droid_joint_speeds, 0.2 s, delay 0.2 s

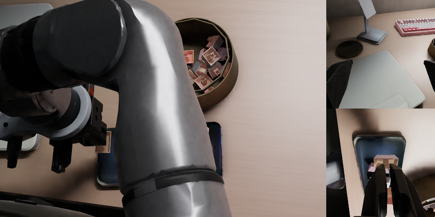R joints -108 2 94 14 96 74 3, 171 50 58, -2 -9 -100, 99 15 -3, 4. L joints 15 18 73 -38 -20 46 -82, 169 279 190, 90 -36 -26, -36 -93 3, 82. Camera 20 -212 708, 28 27 -92, 17 -96 -23

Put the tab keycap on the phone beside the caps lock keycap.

[0.06, 0.02, 0.04, 0.02, -0.07, -0.03, 0.02, 1.00, 0.00, 0.00, 0.00, 0.00, 0.00, 0.00, 0.00, 0.00]
